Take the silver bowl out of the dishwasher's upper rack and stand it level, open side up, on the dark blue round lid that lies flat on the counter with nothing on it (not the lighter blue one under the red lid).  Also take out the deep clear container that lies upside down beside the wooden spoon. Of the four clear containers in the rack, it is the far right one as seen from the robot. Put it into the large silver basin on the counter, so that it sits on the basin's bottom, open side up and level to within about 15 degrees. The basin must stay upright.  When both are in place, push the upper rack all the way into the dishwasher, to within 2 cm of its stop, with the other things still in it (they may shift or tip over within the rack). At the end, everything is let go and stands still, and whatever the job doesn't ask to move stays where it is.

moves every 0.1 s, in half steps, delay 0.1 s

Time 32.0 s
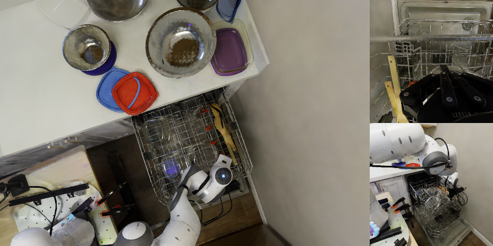C584 R544826219503600497407502464000e468687167

R504470507
R506426500
R486396502
R458374505500504500500
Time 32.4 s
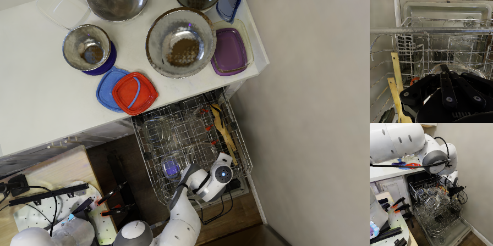C584 R545822221505600498407504464000e467684167

R419400508
R392432509
R380462510501504504500
R376482515
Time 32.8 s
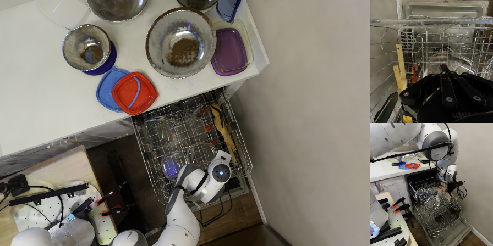C584 R539809224505600498407504464000e467671166

R381490514
R393490511502506501500
R422488503
R436486501
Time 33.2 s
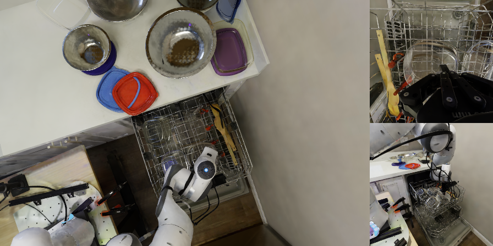C584 R523809229502600501407502464000e465664166

R448484498
R454486498
R458488499
R466488499
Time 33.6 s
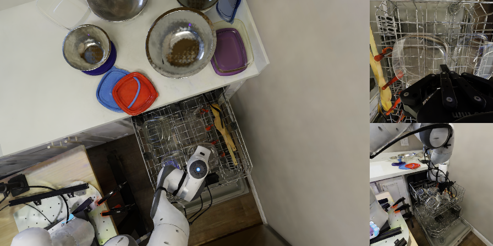C584 R515809230501600502407502465000e464661166

R473490499499504496500
R477490498
R479490498499504496500
R480490495497504497500
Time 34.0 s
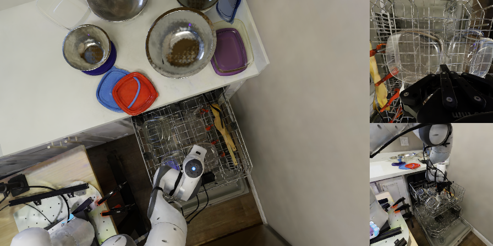C584 R511809232501600502407502464000e464659167

R481490497496504495500
R488490495496504495500
R493490496496504495500
R498490494496504495500
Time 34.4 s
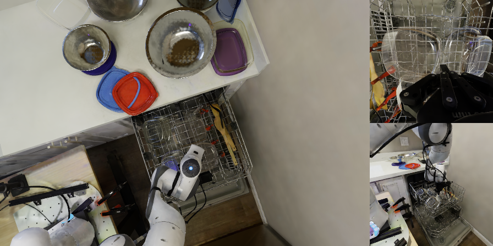C584 R509809232501600502407502464000e463658167

R500492494496504495500
R500492492498504494500
R500492492499504496500
R498492494
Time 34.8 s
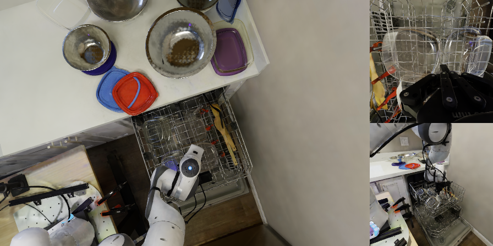C584 R509808232502600502406502465000e463657168

R499494496
R499496498
hold
hold
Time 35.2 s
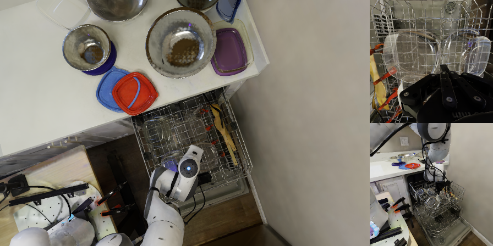C584 R509807231503600501406503466000e462656169

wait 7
R501526504499500502500
R501550504
R499570504498500507500
R502586506496500509500
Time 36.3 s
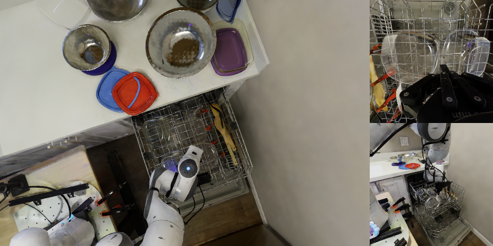C584 R508809230502600501406502466000e463657169

R506588509498500509500
R508584508498498507500
R510572506497498505500
R512562505
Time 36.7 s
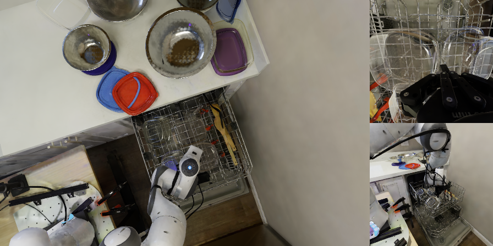C584 R507819230499600501406499467000e465665170

R514548506
R510540506
R505534503498496501500
R505530503
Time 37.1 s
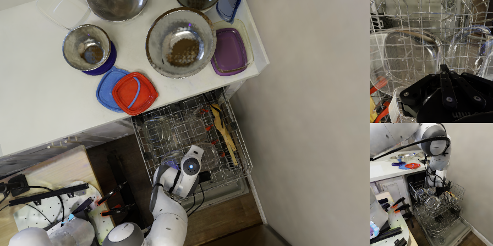C584 R508822231499600501405500467000e466669171

R509526504499496498500
R514522505499496496500
R516518506500496494500
R519512507500496492500
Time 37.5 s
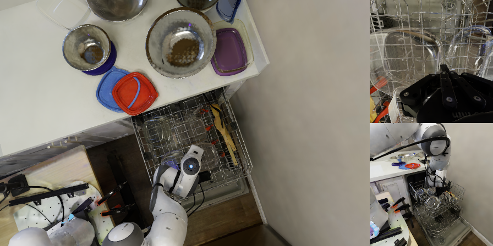C584 R508823231500600501406500467000e466669171

R521506509502498491500
R524500510504500491500
R524492510504500491500
R525486510502500493500
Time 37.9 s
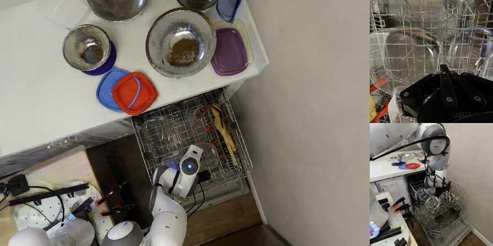C584 R509823231501600501406502466000e465669172

R526478512502500493500
R528470511500500494500
R530464512500500494500
R533458514500500494500
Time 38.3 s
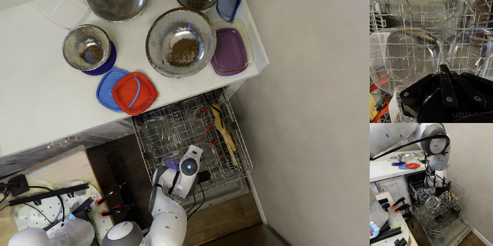C584 R509822231502600501406502465000e465668172

R533456514
R532456512
R525460510
R525462510
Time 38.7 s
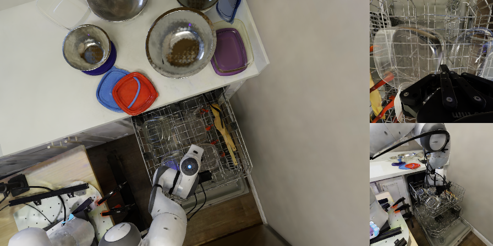C584 R511818232504600501407504465000e465665172

R527462509
R527462509
R529462509
R531462506
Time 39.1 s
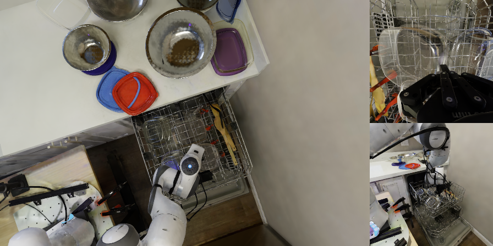C584 R512815232505600501406505465000e464663172

R531464506
R531464506
R533466506
R535468505
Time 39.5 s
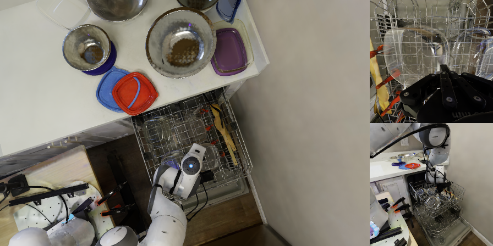C584 R513812233505600501406505466000e464661171

R535468505
R536470505
R537470506502500499500
R537472506503500497500
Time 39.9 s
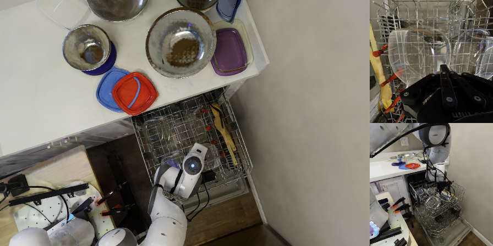C584 R515809233505600501406505466000e463660170

R535476505
R530482504
R528486503
R526490503
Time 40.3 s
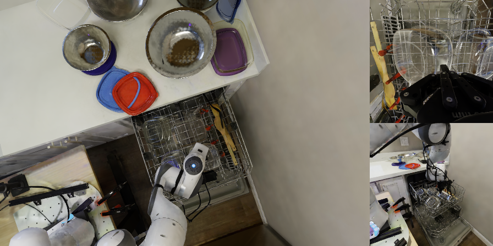C584 R516807233506600501406506466000e463659170

R526490503
R526490503
R524492504
R523494502
R521494502
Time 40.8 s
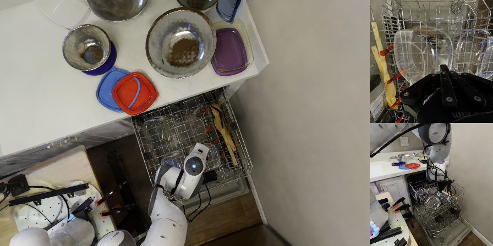C584 R516807234506600502406506467000e463658170

R521494502
R521494502
R521494502
R521494502
R521494502
R521494502
R521494502
R521494502
R523494502
R527494501
R530492502
R534490503501498498500
R536488505
R541488505501498496500
R543488505
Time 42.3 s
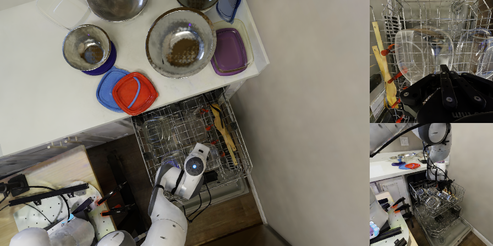C584 R517806234506600502406506466000e463658169

R545488504503500495500
R547490504502500493500
R547492504502500493500
R549496503502500493500
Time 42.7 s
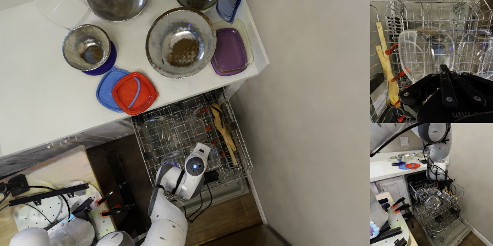C584 R518804234507600502406508466000e463657169

R549498503502500493500
R549502503503500495500
R542508501503498495500
R500500500500500500500
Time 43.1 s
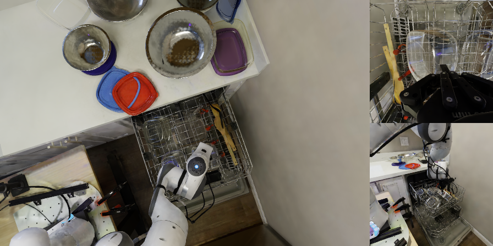C584 R522802235509600503406510467000e463657169

R500500500
R491504498
R491504498
R496506499503498495500
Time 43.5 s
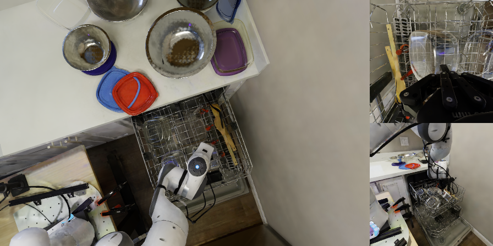C584 R523802235510599503406511467000e463657169

R499508498505498488500
R503510497507498481500
R505512495506500478500
R503512497504500478500
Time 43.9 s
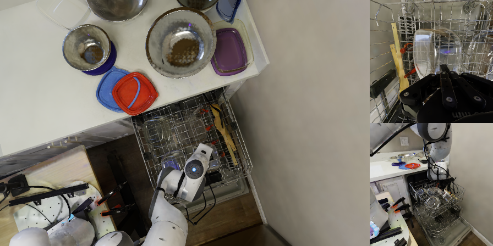C584 R525801235516598507408518466000e462656170

R500500500500500500500
R500500500500500500500
hold
R497500497
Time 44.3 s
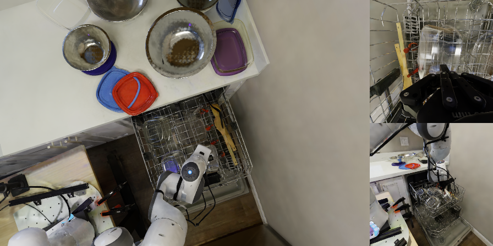C584 R525802235520597510408522467000e462656172

R497500497
R497500497
R497500497
R497500497
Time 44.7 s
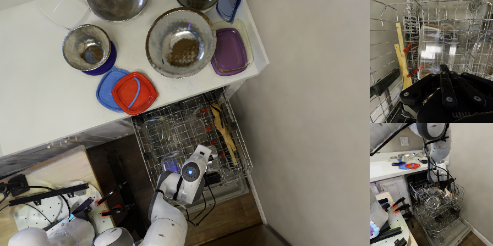C584 R525802235520598509408522466000e462656171

hold
hold
hold
hold
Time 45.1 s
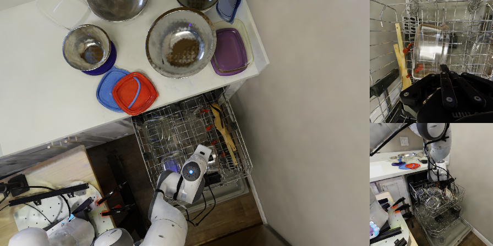C584 R525802235519598509408521466000e462656171

R502504499496502501500
R506506498494502502500
R512508499
R518508499
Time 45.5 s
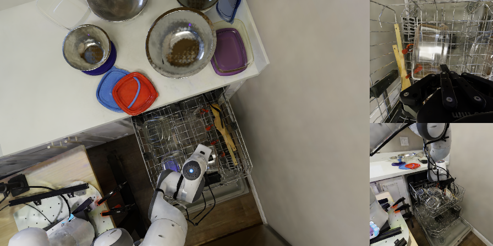C584 R525802235518598507408520466000e462656171

R521510501
R521514501
R521516502
R521518502
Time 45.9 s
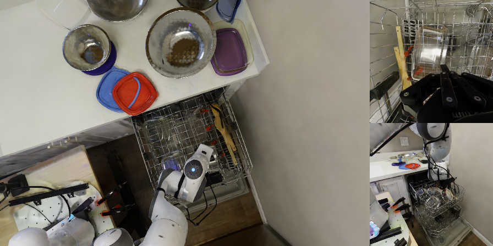C584 R527801234518598505408519466000e462656171

R522518504
R522518504
R522518506
R521518509
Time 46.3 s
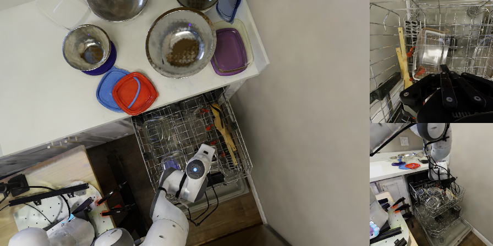C584 R529801234518598505408519466000e462657171

R522516511
R522516511
R522516513
R522514513
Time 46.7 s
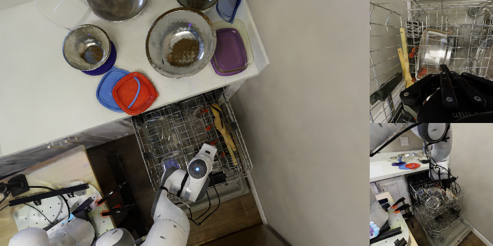C584 R531801234518598505408519466000e463657171

R522514513
R522514513
R518514512
R513514511
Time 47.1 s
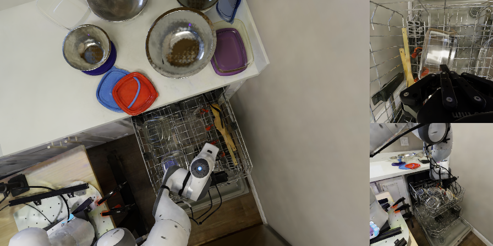C584 R533801235518598505408519466000e463659171

R511514509
R508514508
R508512506
R505508505
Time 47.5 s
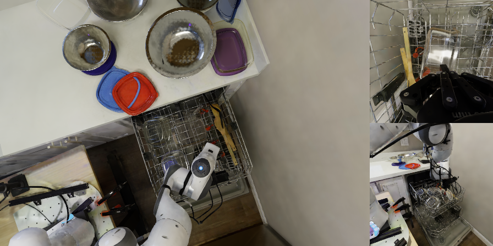C584 R534802236518598505408519466000e463660171

R503504503
hold
R498504499
R498504499
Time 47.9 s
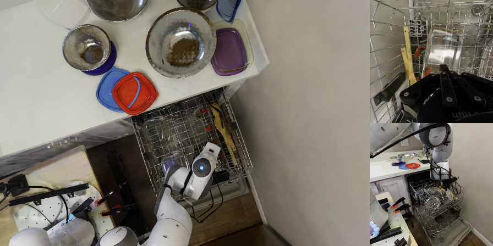C584 R534802236518598506408519466000e464661171

R498504499
R498504499
R498504499
R498504499
R498504499
R498504499
R498504499
R492484494489500491514
R485464490480502479509
R477450484474504466515
R469438477470506458506
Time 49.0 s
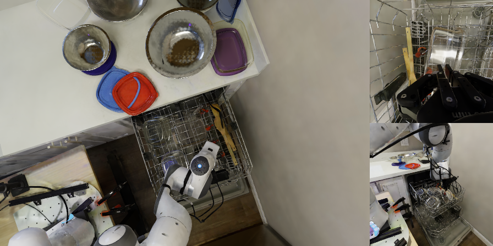C584 R534801236523597503409522465011e462660174

R466432476479506452513
R468428474486506448507
R471430477498504447510
R471434477506504446505
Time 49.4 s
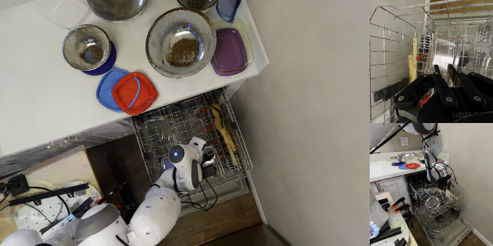C584 R530799234544589490416537460025e455653188

R471444483515502448507
R472450483519504449500
R478458487524504450506
R479462493529504453500
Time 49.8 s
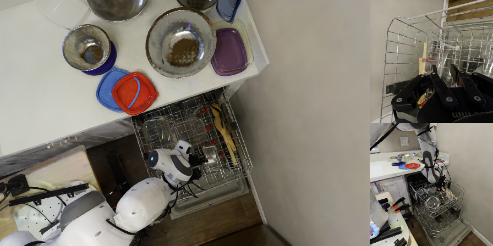C584 R527798232565576494429558461033e449650196

R481468499535504455500
R481474505538502458500
R481480507539502462500
R484486509539502467500
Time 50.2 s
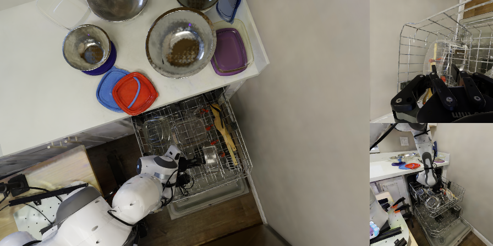C584 R525798231580560502444577470035e448650199

R488488509536500474500
R491490513535500476500
R493488512533500476500
R493490512533498476500
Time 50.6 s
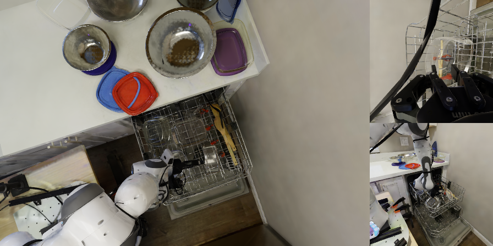C584 R523800231588547510455587482035e449655201

R493486512526498482500
R492484510518498489500e485502521
R496478509513498494500e482490517
R501470512511498495500
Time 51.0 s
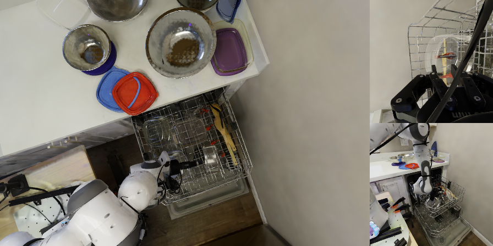C584 R522803231591540513461592489035e449659202

R505468509509498495500
R505468505507500496500
R503472503506500498500
R501476502
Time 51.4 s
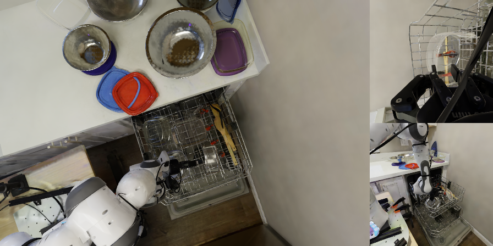C584 R522801232591538515463592492035e448659204

R498482501
R495490497
R495496497
R495502497
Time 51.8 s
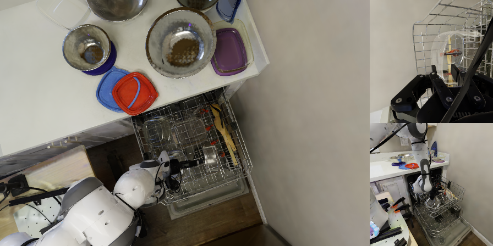C584 R523798233592537515464593493035e447657204

R498504499
R500506500
R501504502
R502504501
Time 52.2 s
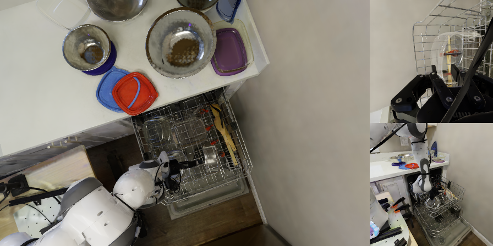C584 R522798232591537515463593493035e447657204

R502504501
R502504501
R502504501
R502502501
R504502501
R526508503
R547516504500502500500
R559522505
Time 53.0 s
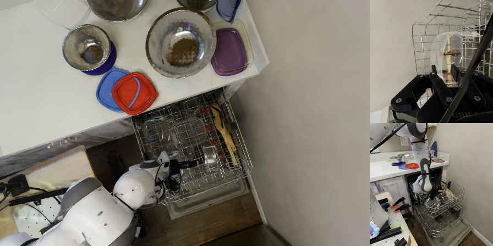C584 R523798232591538515463593493035e447657204

R562532506
R557540505
R555544504e514556506
R544540502e509552512
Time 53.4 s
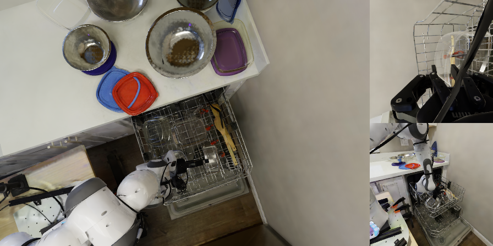C584 R531799233591538515463593494035e449659203

R535534505
R521528509498500499494
R511524509499500498494
R506520507499500498466
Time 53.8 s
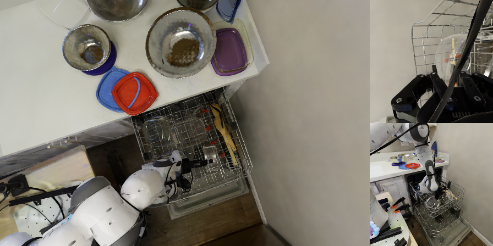C584 R536802233591539515462592494031e450663204

R506516507499500496471e494522516
R503514503499500496473e494520514
R503512503499500496483
R499514502499500498489
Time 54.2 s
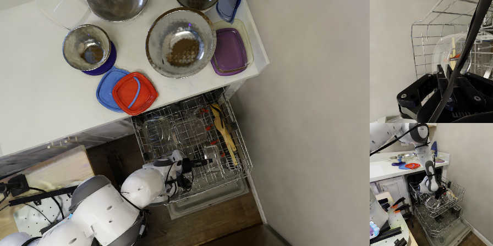C584 R537802234591538515463593493011e449664205

R496516501500502500489
R496514499500502500489
R495512497
R493508496
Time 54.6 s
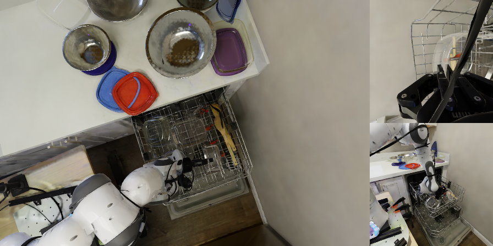C584 R537803234592537515463593493010e449665205

R493506496
R495506495
R501486496499502498490
R508468498500502494490
R514440498502500491490
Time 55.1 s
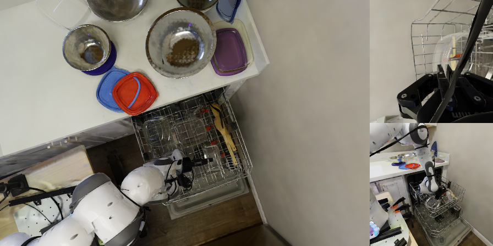C584 R537803235592537515464593493010e449666206

R519414501501500489490
R521368501501500487490
R520328499501500487490
R516346498499500490490
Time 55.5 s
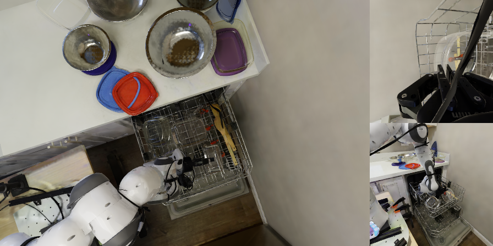C584 R538798235593534515466594494009e448662206

R515328496499500490490
R515320494497500490490e447368467
R511352493496500493490e455392471
R504390493495498495490
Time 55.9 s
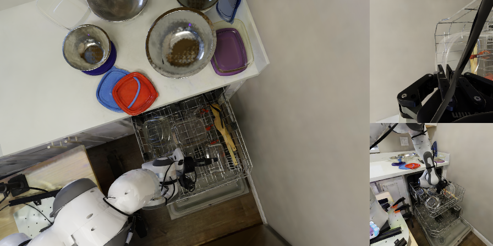C584 R541780236594530515470595497009e444650204

R496430493
R495456491493498498490
R498468492493498498490
R503466495495498497490
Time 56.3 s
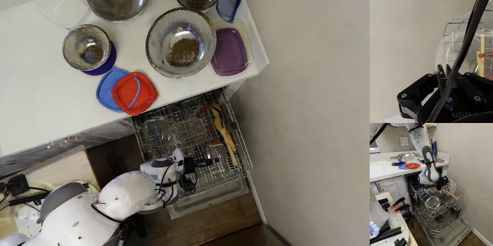C584 R541773236594530515470595497009e441644202

R503466497
R504470499
R502482499
R500494500
